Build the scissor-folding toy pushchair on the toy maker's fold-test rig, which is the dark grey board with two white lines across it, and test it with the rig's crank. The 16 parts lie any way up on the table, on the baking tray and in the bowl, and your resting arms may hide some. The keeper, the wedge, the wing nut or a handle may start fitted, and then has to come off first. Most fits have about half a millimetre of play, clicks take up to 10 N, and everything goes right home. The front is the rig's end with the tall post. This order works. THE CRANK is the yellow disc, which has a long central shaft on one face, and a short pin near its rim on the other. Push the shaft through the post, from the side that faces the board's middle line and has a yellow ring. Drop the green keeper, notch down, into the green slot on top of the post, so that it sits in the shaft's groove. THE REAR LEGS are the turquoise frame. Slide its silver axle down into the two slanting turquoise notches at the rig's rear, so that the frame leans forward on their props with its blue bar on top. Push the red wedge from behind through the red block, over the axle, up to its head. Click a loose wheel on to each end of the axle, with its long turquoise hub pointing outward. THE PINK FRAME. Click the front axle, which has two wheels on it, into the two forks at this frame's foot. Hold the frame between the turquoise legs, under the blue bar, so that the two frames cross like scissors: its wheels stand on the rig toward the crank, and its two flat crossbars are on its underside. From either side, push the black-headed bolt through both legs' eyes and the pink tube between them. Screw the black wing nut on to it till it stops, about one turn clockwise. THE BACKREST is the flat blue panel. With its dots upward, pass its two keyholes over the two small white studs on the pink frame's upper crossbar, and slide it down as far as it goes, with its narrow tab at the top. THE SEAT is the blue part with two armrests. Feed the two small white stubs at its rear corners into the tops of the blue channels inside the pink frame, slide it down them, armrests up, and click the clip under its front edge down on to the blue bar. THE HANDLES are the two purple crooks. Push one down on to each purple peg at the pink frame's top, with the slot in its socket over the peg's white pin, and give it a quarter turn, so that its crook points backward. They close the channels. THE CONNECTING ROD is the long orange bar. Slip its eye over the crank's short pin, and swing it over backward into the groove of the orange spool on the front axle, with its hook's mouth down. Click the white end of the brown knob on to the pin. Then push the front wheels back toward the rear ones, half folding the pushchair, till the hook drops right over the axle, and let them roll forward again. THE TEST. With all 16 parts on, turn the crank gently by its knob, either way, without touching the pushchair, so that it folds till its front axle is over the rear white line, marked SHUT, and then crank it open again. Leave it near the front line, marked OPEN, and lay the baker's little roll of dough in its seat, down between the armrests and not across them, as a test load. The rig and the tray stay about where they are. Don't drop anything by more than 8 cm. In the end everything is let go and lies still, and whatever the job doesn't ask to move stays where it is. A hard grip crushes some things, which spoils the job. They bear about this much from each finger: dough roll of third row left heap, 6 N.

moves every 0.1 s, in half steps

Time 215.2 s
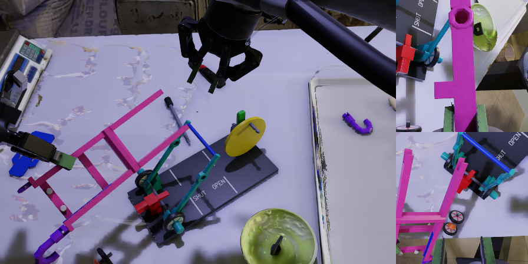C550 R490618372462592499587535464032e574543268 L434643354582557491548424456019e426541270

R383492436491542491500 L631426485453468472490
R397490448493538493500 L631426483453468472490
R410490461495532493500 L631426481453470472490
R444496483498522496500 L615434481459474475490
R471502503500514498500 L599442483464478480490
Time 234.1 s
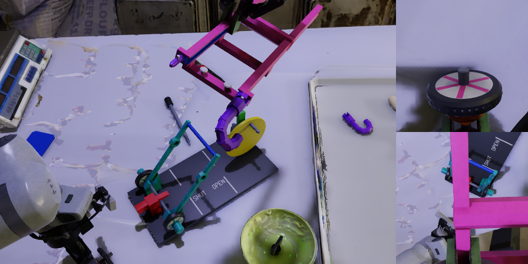C550 R504596381467594501581529449012e576544271 L430705325526592471563461433022e427544282

R474554481525450497490 L500412518500496496490
R469570472531434494490 L498378536500494496490
R472578464535426492490 L497358562499488492490
R475580459539422491490 L498352582499486488490
R477576457539422491490 L499356595498482486490
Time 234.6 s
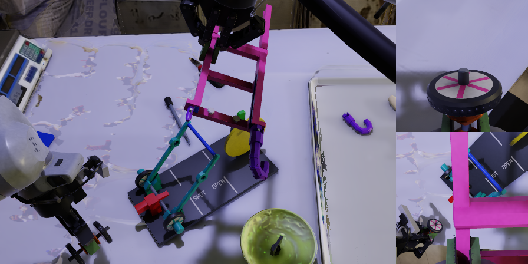C550 R495610378467594505594533490012e574544269 L432686334532589469564455438022e430541274

R481574457542422489490 L502364601496480481490
R483574458542422489490 L506370603494480479490
R483574460542422489490 L512372606495478477490
R483574460541422491490 L519376613493478475490
R482574462541422491490 L522378617493478471490
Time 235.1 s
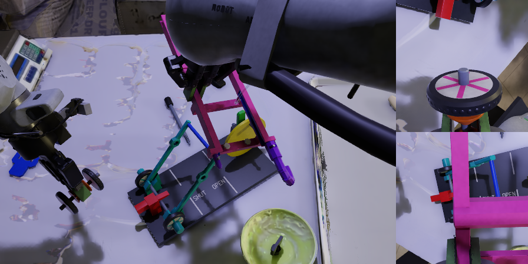C550 R487625372467594513587525544012e572543265 L432664351542585468567447448022e429542275

R482572462541422491490 L522378619493478471490
R480572461539424491490 L522378621494478469490
R478570463539424491490 L520376621494478469490
R476570465539424493490 L520372623494478469490
R479564469535432494490 L520370623494478469490
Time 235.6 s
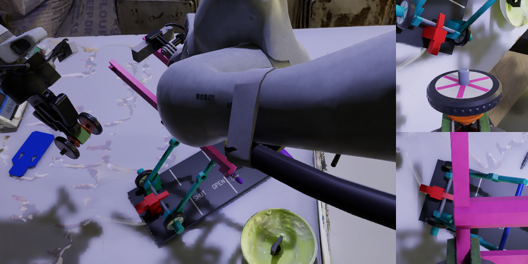C550 R481639366465592519556504583012e571543264 L434644370556577469566436461022e423545285

R481558476529440495490 L520368623493480471490
R488538484518460498490 L520368621493480471490
R495520495508478501490 L520368619495482471490
R500504502504490502490 L532402588499486474490
R502498504 L542436557501492478490
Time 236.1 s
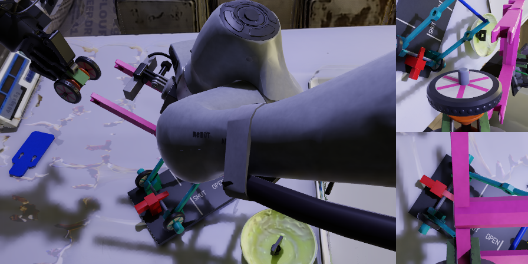C550 R479646363463591521538494592012e570543265 L436627387566569471563428472022e418550295

R502496504 L539460529502496482490
R502498502 L535468514504498486490
R502498502 L525466511505498489490
R504498502 L519464510507498489490
R506500503 L519464510507498489490
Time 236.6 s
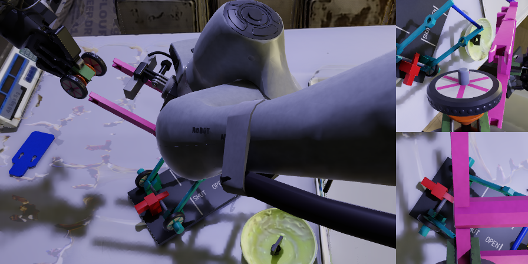C550 R478645363462590521536494593012e570543265 L439626390569566471561425474022e417552298

R506500503 L519464510507498489490
R504500500 L513468508507498491490
L508478503505498495490
L502486498
L499494494
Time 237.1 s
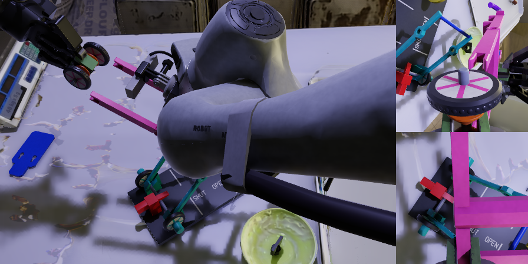C550 R479645364462590521536494593012e570543265 L441622391572564473558423473022e417551298

L499498494
L499502494
L501504494
L503504494
L503504494
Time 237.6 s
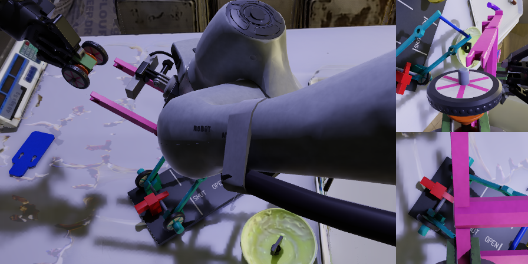C550 R479646363462590521536494593012e570543265 L441621391572564473558423473022e417551297

L502504496
hold
hold
hold
hold
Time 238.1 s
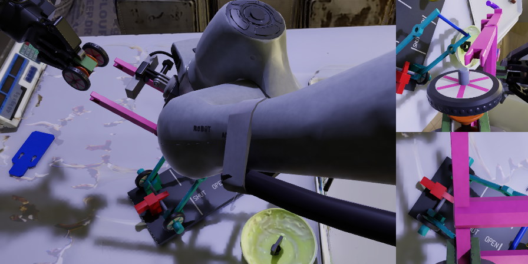C550 R479646363462590521536494593012e570543265 L441621390572564473558423473022e418551297

hold
L500502504
L500502504
L502504500
L504506498504498498490
L507508495
L507508491
L505506491
L503502494
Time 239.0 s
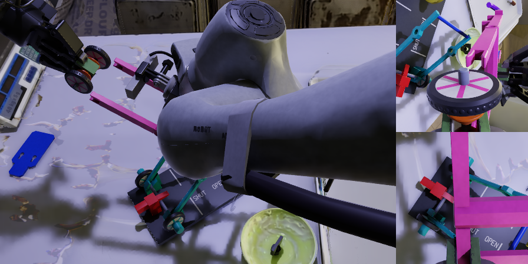C550 R479645363462590521536494593012e570543264 L442623389573564474558423472022e418550295

hold
hold
hold
hold
L510506497
L521510492
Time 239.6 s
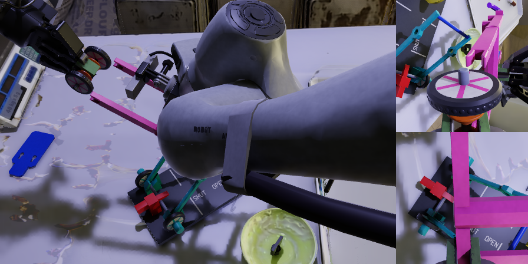C550 R479645363462590521536494593012e570543264 L442623389573564475558423472022e418550295

L529514489
L534516486
L536516484
L536516484
L536516484
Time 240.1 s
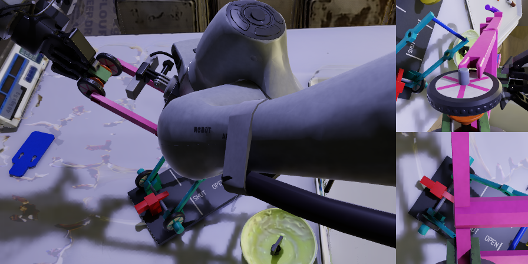C550 R479646363462590521536494593012e570543264 L447626387573563475557423472022e420548293

L538516486
R489490505502500502490 L538514486500502500490
R477480509504498504490 L536512484
R466472512505498507490 L536512482496504498490
R456462517507496509490 L543512479495506495490
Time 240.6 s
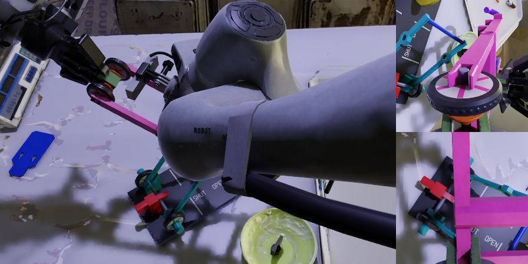C550 R479645363462590521536493593012e570543264 L452628385573563476557423472022e422547291

R450458518507496509490 L545512481494508497490
R445454520509496511490 L545512481494508497490
R445454520509496511490 L545512481492508497490
R445454520509496511490 L545512481492508497490
R445454520509496511490 L545512481492508497490
R445454520509496511490 L545512481492508497490
R445454520509496511490 L545512481492508497490
R445454520509496511490 L545512481492508497490
R458464517505496509490 L536510484494506497490
R466472514503498506490 L527506489496504498490
R473478511503498506490 L523506491
R479482510502498504490 L519504494498504500490
R483486508 L515502496
R489490507500500502490 L510502497498502500490
R493494505 L506500499
R498498504 L504500500500500502490
R502502502498500500490 L500498502
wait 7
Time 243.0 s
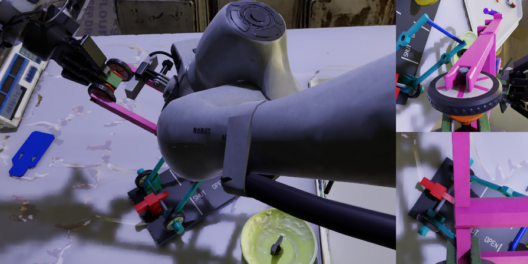C550 R479645363462590521536493593012e570543264 L452628385573564476557423472022e422547291

hold
hold
hold
hold
hold
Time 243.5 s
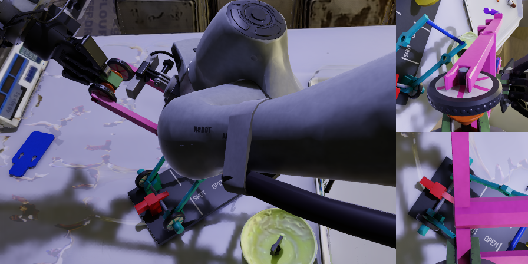C550 R479645363462590521537494593012e570543264 L452628385573564476557423471022e422547291

hold
hold
hold
hold
L498498500500500500514
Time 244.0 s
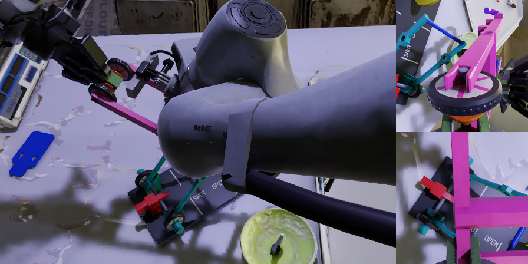C550 R479645363462590521537494593012e570543264 L452628385573564476558423472022e422547291

L498498500500500500514
L498498500500500500514
L498500500500500500508
R494498501
R492494501 L504504498
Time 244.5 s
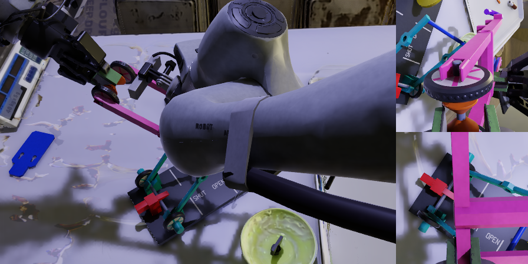C550 R480646363462591520537495593012e570543265 L451627386573564477558424472036e422547290

R492492501 L504506498
R494492503 L504506498
R496492504 L504506498
R498494504 L504506498
R500496502 L502506498
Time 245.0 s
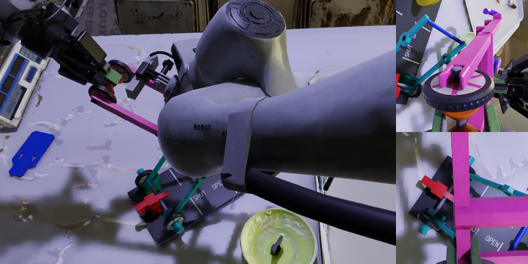C550 R479646363462590520536494593012e570543265 L452627386573564476558424471036e422547290

L485492504
L469478510
L452464518
L437454525
L447464522
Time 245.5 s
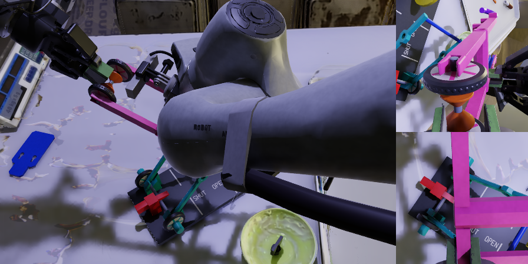C550 R479645364462590521536494593012e570543265 L448622387574563476557423472036e421547291

L462480518
L478494514
L485502508
L487502507
L487500505
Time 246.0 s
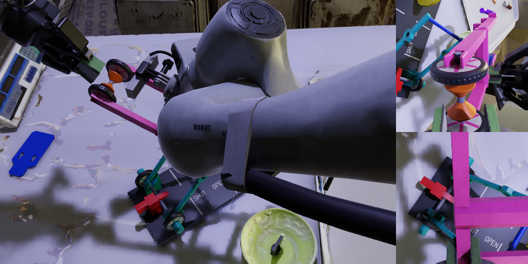C550 R479645364462590521536494593012e570543265 L445621388574563476557423472036e420548292

L489498505
L491498505
L496500504
hold
hold
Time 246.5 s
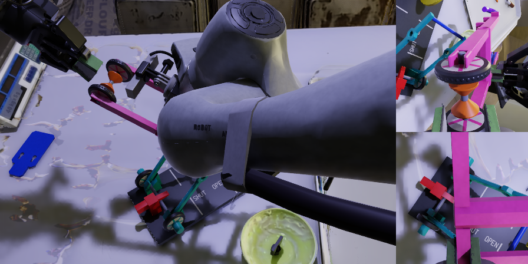C550 R479645364462590521536494593012e570543265 L444621389573564476558423472036e419549293

hold
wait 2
R492476499490514499490 L486500512505502507500
R482454498480528498490 L473500527511504513500
R466436498464548498490 L449500556521506525500
R455426503454562495490 L434502581528508534500
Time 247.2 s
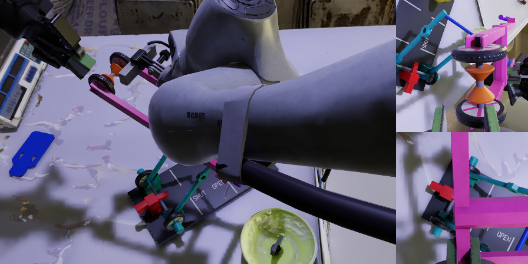C550 R476640362463592516549504587012e570543265 L439621391567570477563429468036e419549294

R449434506449570492490 L426504600534510540500
R444448514447572492490 L425506608537512543500
R439470519444574493490 L440506598534514536500
R438488527442574493490 L454506585529514530500
R442502531440576493490 L475506557520510518500
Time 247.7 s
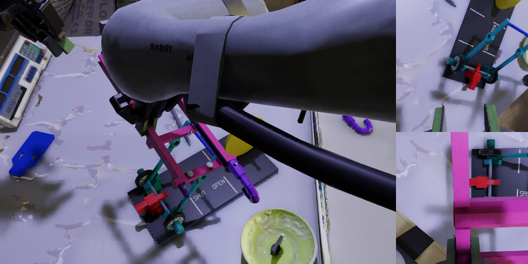C550 R467627359468595500581527552012e568546272 L425621406547587488576453455036e418551298

R444508534441576491490 L489506539513508510500
R444512534441576489490 L499506524510506503500
R442514529441576489490 L502506516508506501500
R441516525441576489490 L502506514508506501500
R439520521441576491490 L504506515508506501500
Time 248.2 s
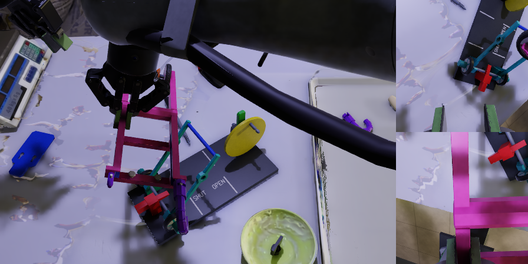C550 R457626360466592481594534499012e563553287 L424621409545589490576456453036e418552299

R439524519438576493490 L505504511506504501500
R440530517439576491490 L505504507
R442540517439576491490 L502502502
R442546515437576491490
R442562513437576491490
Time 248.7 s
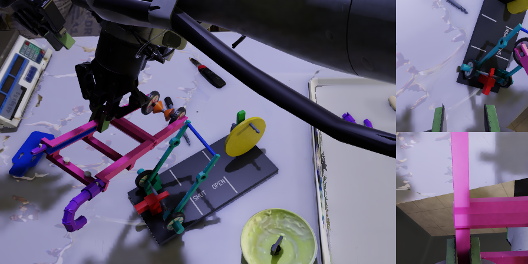C550 R447628361456584469583525451012e559560295 L425622410545589491576457450036e418552300

R442574513439578489490
R459588519449564490490
R477600523459550489490
R503594525473532491490
R521584525483520490490
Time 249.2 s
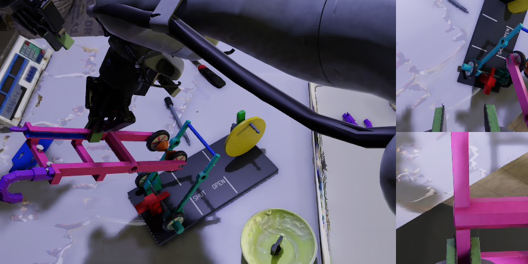C550 R440640364445575463560505420012e557567301 L424622410545589491576457450036e418552300

R522560517489514491490
R515540508493510493490
R510528503493508493490
R508526499493506493490
R508526497493506493490
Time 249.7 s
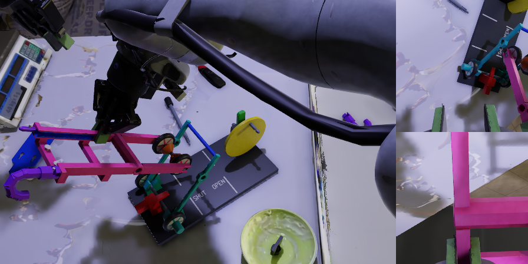C550 R442643366444575464558504419012e557568302 L424622410545589491576457450036e418552300

R508526497493506493490
R508526499493504493490
R506520501495504495490
R504514502
R502506502
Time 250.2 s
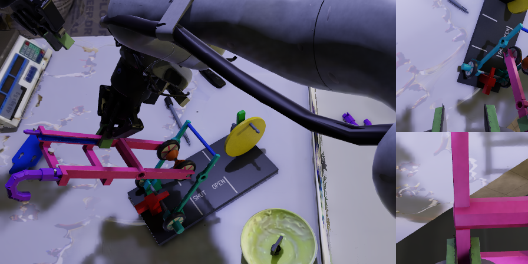C550 R443646365445575463556500417012e557568302 L424622410545589491576457450036e418552300

hold
hold
hold
hold
hold
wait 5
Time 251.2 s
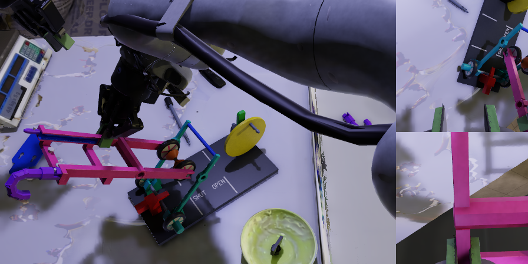C550 R443646366445575463556500417012e557568303 L424622410545589491576457450036e418552300

hold
hold
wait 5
R510504503
R517510508
R527520513
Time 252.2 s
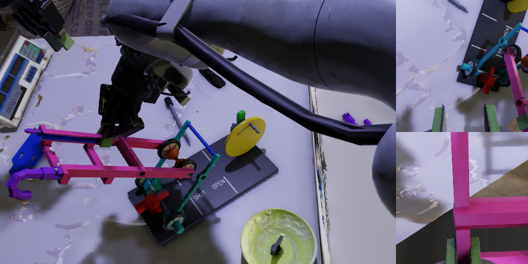C550 R443646366446575463556500417012e557568303 L424622410545589491576457450036e419552299

R534530518
R540542521
R542550519
R546558522
R548564522
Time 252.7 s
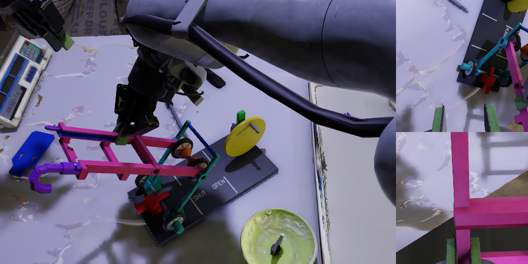C550 R450652371446575463554498416012e559570305 L424622410545589491576457450036e419552299

R552566524
R552566524
R551564526
R551564526
R549564526504496504490
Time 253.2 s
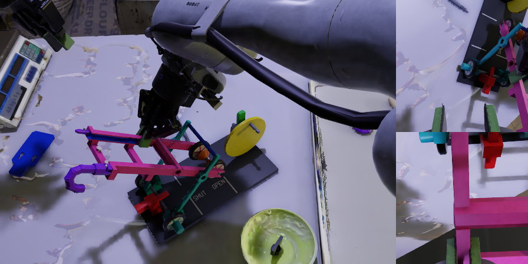C550 R459662376446575462555497416012e561573309 L424622410545589491576457450036e419552299

R549564526504496504490
R549564526
R549564526
R534548518
R519532510504496502490
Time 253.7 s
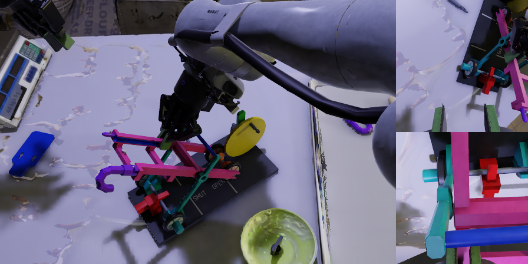C550 R467671381445575462555497416012e563577312 L424622410545589491576457451036e419552299

R508520503506496503490
R502512500506496503490
R500510500506496503490
R500510500506496503490
R500510500
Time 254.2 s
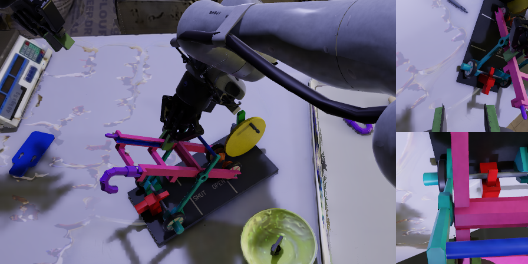C550 R467672381445575462556499417012e564577312 L424622410545589491576457451036e419552299

R500510500
R500510498
R500506498
hold
hold
